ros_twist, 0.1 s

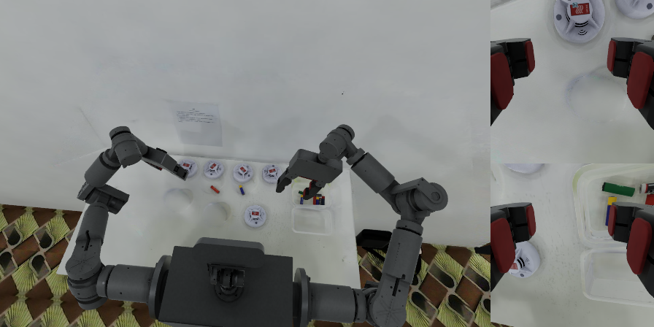R 484 -214 80, 2 21 -98, -9 -97 -21, 106. L 526 333 98, 28 -12 -95, -38 -93 1, 106. Camera -135 -40 1271, 53 4 -85, 9 -100 1

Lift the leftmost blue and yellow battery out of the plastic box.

right_twist: {linear: {x: 0.003, y: 0.055, z: -0.037}, angular: {x: 0.15, y: 0.02, z: 0.02}}
right_gripper: {position: 0.106}
left_twist: {linear: {x: 0.000, y: 0.000, z: 0.000}, angular: {x: 0.00, y: 0.00, z: 0.00}}
left_gripper: {position: 0.106}
